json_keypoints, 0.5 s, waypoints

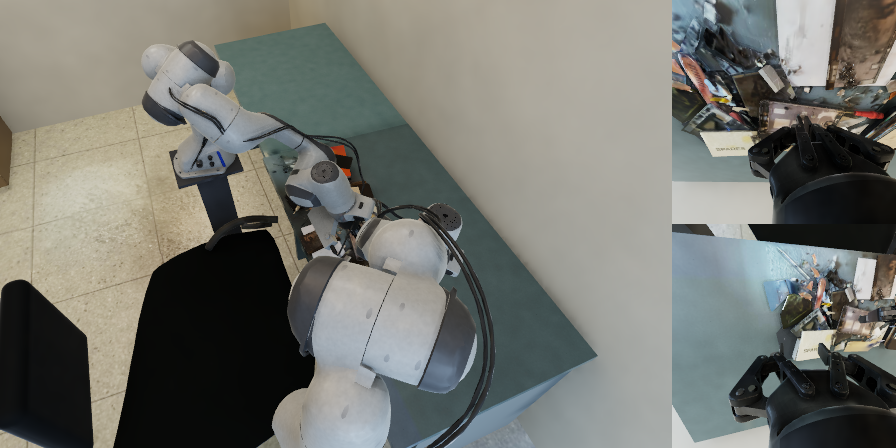R 355 -215 121, 0 20 -98, 0 98 20, 62. L 328 16 32, 32 0 -95, -1 100 0, 9. Camera -52 -705 1112, 24 58 -78, 92 -38 0
{"right": {"points": [355.1, -239.3, 238.1, 354.9, -255.0, 112.3, 355.1, -174.8, 128.9]}, "left": {"points": [289.0, 16.5, 145.7, 327.4, 30.8, 32.0, 327.7, 1.9, 32.1]}}

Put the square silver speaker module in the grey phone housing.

{"right": {"points": [355.2, -239.1, 238.2, 355.1, -254.8, 112.4, 355.2, -174.7, 129.0]}, "left": {"points": [290.1, 16.1, 144.9, 327.4, 26.0, 30.8, 327.4, 6.0, 30.9]}}
